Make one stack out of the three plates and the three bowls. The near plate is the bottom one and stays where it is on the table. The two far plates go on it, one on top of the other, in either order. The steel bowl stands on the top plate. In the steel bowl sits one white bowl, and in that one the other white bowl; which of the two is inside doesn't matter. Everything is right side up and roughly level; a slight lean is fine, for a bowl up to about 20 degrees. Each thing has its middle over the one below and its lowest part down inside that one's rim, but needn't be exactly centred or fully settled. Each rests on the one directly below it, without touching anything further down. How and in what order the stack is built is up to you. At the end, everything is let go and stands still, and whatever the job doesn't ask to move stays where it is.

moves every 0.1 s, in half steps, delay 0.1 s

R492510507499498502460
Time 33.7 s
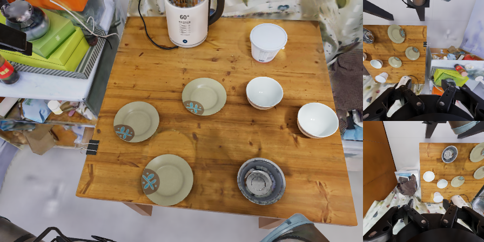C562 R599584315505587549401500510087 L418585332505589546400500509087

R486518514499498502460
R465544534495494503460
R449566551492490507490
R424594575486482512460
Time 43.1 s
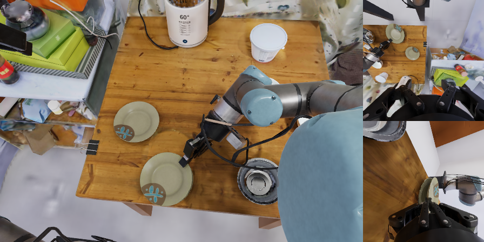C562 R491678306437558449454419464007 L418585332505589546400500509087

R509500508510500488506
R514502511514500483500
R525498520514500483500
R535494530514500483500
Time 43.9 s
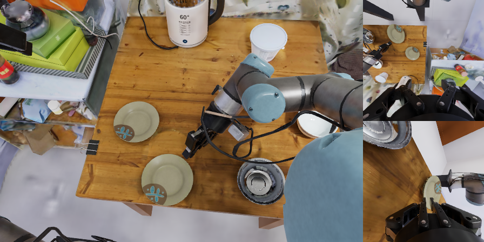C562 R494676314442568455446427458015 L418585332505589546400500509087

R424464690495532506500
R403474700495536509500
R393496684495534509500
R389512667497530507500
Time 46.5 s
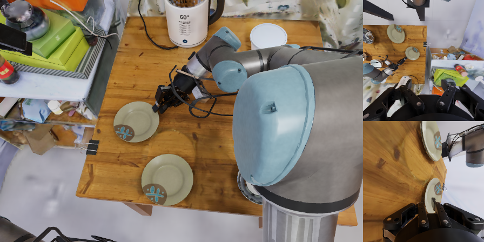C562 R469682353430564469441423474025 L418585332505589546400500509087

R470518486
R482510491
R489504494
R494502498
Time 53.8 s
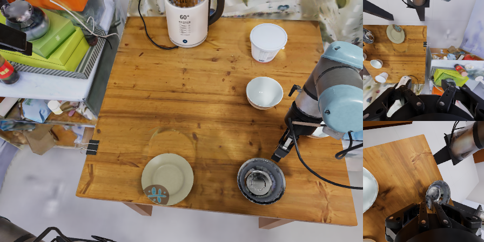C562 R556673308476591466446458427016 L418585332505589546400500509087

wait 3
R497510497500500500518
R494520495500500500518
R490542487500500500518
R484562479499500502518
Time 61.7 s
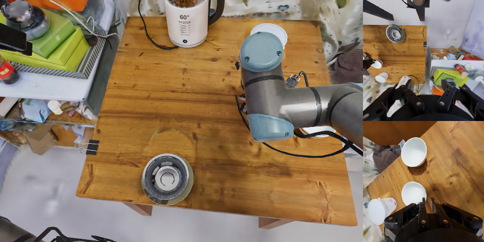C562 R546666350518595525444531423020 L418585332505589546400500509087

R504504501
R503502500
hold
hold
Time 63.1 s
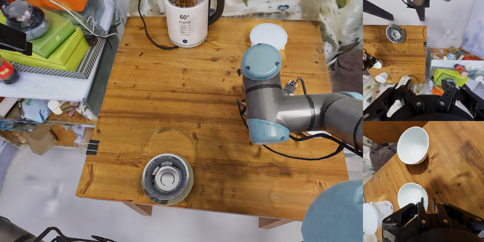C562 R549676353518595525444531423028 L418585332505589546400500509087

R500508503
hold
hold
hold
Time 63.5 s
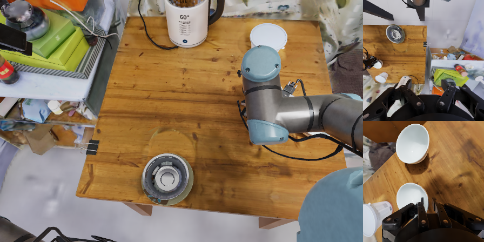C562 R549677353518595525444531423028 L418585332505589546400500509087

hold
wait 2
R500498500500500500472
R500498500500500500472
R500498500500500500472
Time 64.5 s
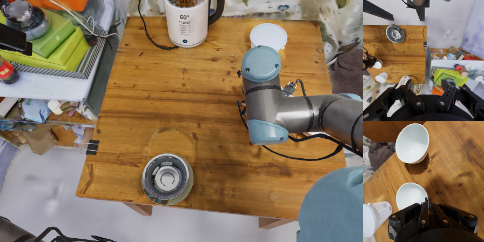C562 R549677353518595525444531423004 L418585332505589546400500509087

R500478500501500498495
R488456490
R474436479
R439424448
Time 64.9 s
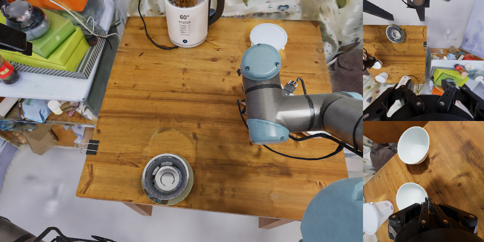C562 R548675353519595525444531423004 L418585332505589546400500509087

R409416422
R378420394
R357428375
R346438360
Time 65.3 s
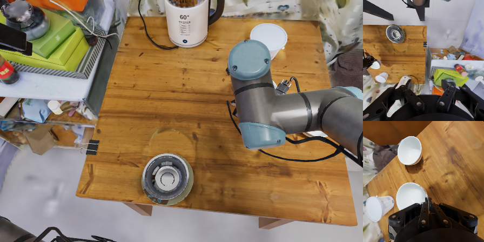C562 R539665345519595526444532423004 L418585332505589546400500509087

R338446354
R336454350
R333462347
R332468349
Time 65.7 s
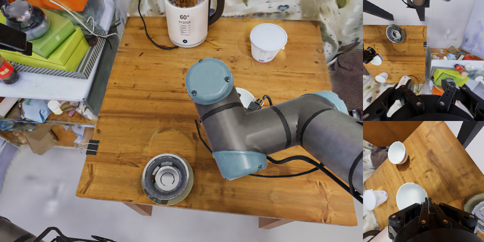C562 R519658328519595525444531423004 L418585332505589546400500509087

R330472348
R330480348
R330486348
R336498353
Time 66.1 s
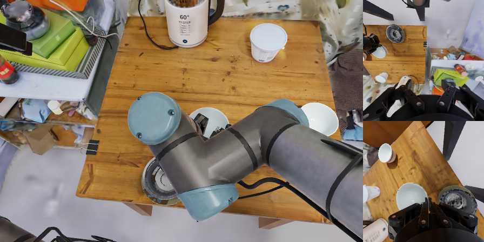C562 R499654310519595525444531423004 L418585332505589546400500509087

R340510358
R365530378
R385548397
R421570429
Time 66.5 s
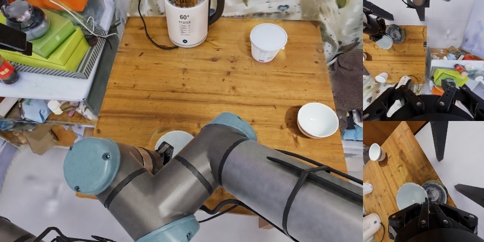C562 R480655293519595525444532423004 L418585332505589546400500509087

R451588455
R473590476
R487588487
R495572493
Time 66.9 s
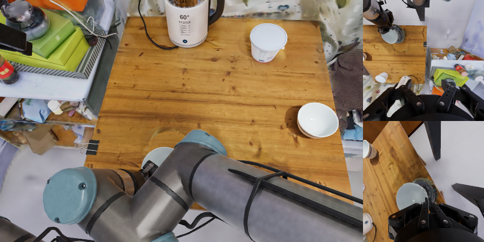C562 R472664287519595526444532423004 L418585332505589546400500509087

R498556496
R500538497
R501524498
R501516498
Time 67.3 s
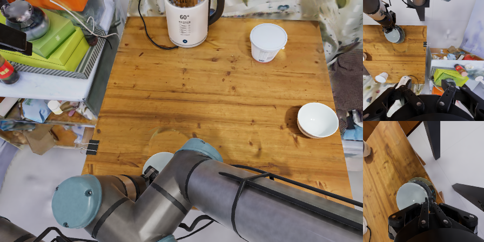C562 R471670286519595526444532423004 L418585332505589546400500509087

R501510498
R501506498
hold
hold
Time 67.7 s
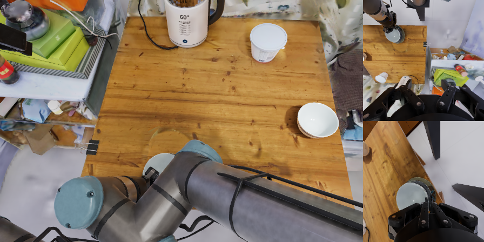C562 R471672286519595525444532423004 L418585332505589546400500509087

hold
hold
hold
R500498500500500500516
R500498500500500500516
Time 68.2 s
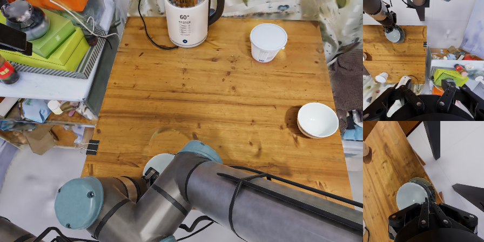C562 R472672286519595525444532423004 L418585332505589546400500509087

R498492499500500500516
R497484497500500500516
R495464493499500502510
R494446488
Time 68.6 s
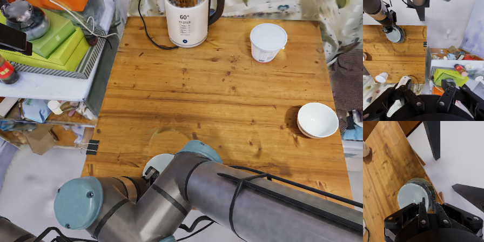C562 R472672286519595525444532423020 L418585332505589546400500509087

R525434497
R555428506
R607432527
R651440542
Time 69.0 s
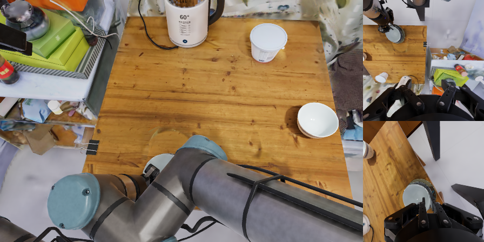C562 R474664285518595525444531423020 L418585332505589546400500509087

R685452554
R704462562
R715474568
R720480572
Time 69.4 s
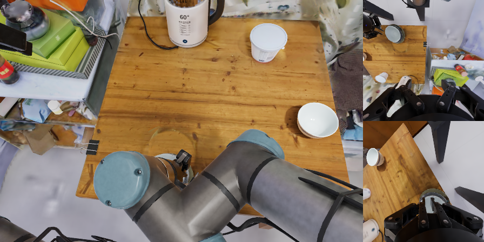C562 R494658292519595525444531423020 L418585332505589546400500509087

R723488574
R723494574
R724500575
R724504575
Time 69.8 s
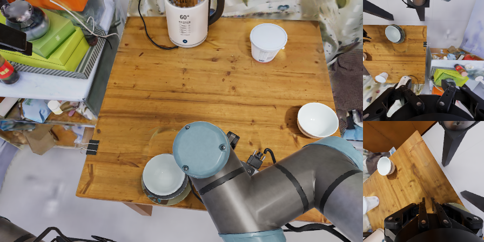C562 R521655301518595525444531423020 L418585332505589546400500509087

R724508575
R724512575
R723520577
R722528579
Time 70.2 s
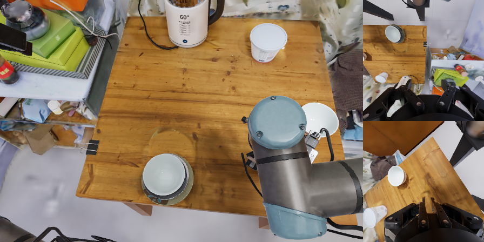C562 R547656311518595525444531423020 L418585332505589546400500509087

R703540574
R687550568
R642552553
R602552539
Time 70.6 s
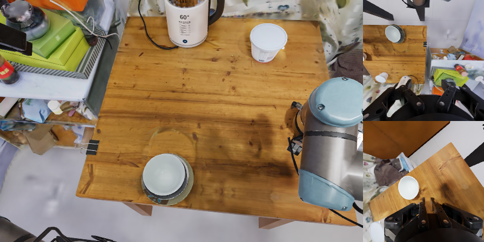C562 R572660320518595525444531423020 L418585332505589546400500509087

R562538525
R536526513
R518516507
R507510503
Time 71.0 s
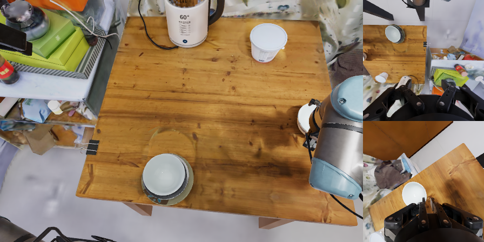C562 R581665324518595525444531423020 L418585332505589546400500509087

R504506501
R502504501
hold
hold
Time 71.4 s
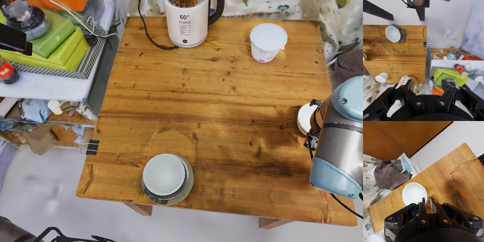C562 R582666324518595525444531423020 L418585332505589546400500509087

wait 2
R500508503500500500508
R503518505501500498508
R506542512501500498508
R509562518500500500508
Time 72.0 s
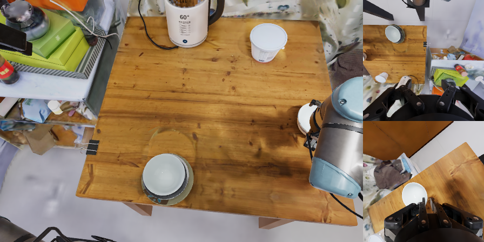C562 R582667324518595525444531423022 L418585332505589546400500509087

R511564519
R510560516
R508542512
R505528507
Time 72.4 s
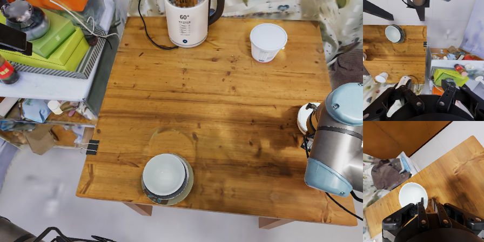C562 R583673326518595525444531423028 L418585332505589546400500509087

R502514504
R500508503
hold
hold
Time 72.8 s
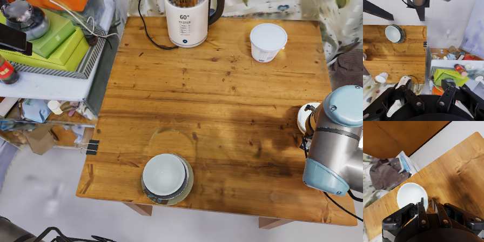C562 R584677327518595525444531423028 L418585332505589546400500509087

hold
hold
hold
R500498500501500498472
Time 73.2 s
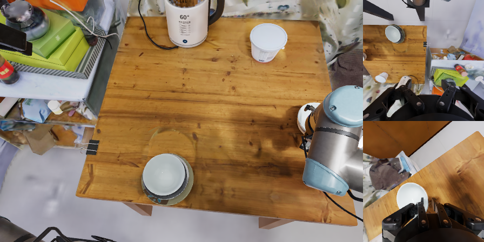C562 R584677327518595525444531423028 L418585332505589546400500509087

R500498500501500498472
R500498500501500498472
hold
R501498498500500500482
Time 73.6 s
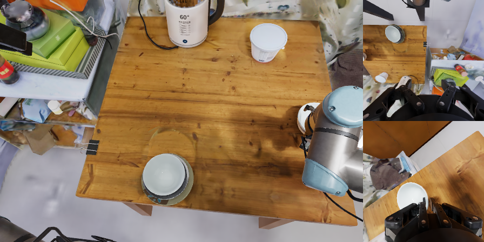C562 R584677327519595525444531423010 L418585332505589546400500509087

hold
R500488500
R500480500
R487460494
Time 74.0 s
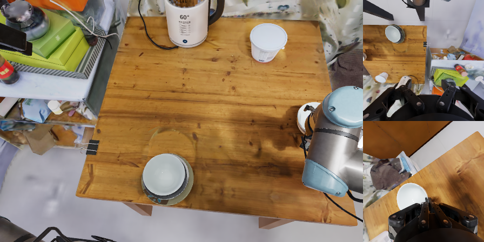C562 R584676327519595525444531423003 L418585332505589546400500509087

R473440491
R434426477
R398418464
R360418451
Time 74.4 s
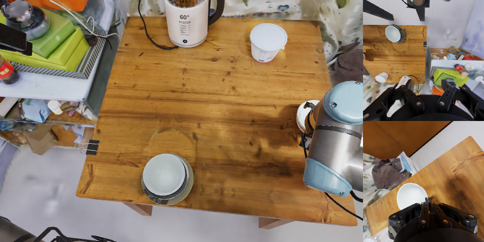C562 R582672326519595525444531423003 L418585332505589546400500509087

R333422440
R316430432
R306436428
R301442425
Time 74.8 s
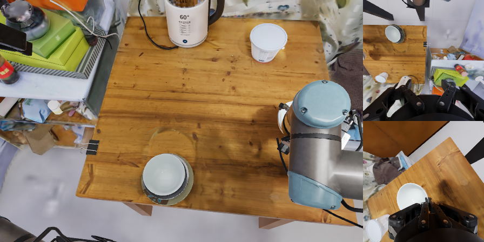C562 R562661319519595525444531423003 L418585332505589546400500509087

R298446425
R297452424
R295456422
R295460422
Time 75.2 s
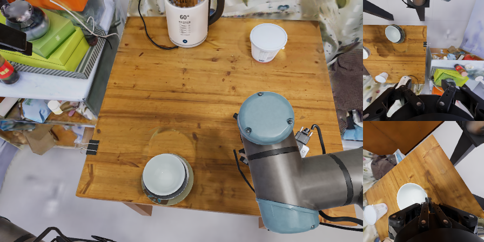C562 R537655310519595525444531423003 L418585332505589546400500509087

R294466421
R293470423
R291476421
R291482421
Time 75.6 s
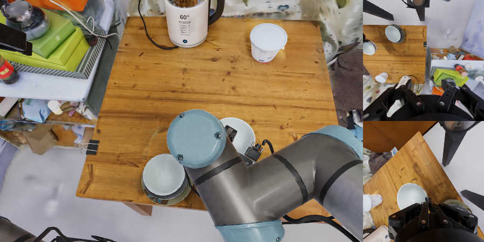C562 R513650301519595525444531423004 L418585332505589546400500509087

R291490421
R303502426
R315512430
R352536442
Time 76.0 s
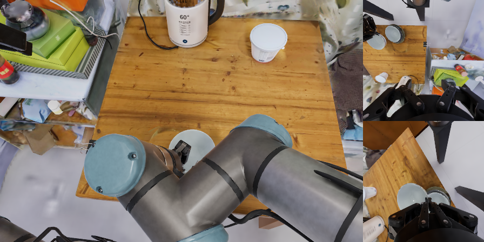C562 R488649292519595525444531423004 L418585332505589546400500509087

R386554457
R426574471
R454588484
R475588493
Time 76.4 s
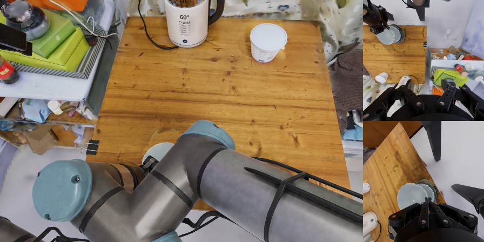C562 R473654286519595525444531423004 L418585332505589546400500509087

R488584496
R497568497
R498552499
R500534500
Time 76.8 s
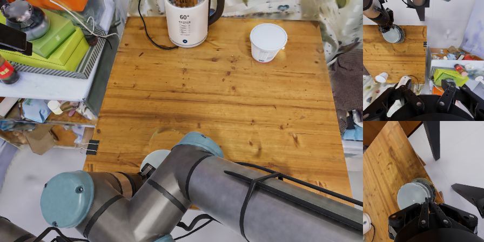C562 R471664286519595525444531423004 L418585332505589546400500509087

R500520500
R500512500
R500506500
R500504500
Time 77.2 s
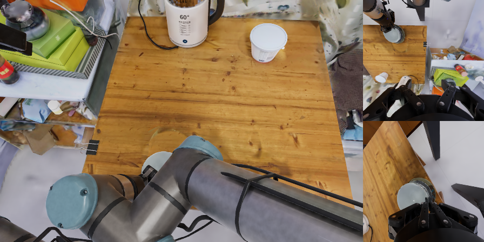C562 R471667286519595525444531423004 L418585332505589546400500509087

hold
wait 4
R500500500500500500540
R498500499500500500540
R498494499500500500540
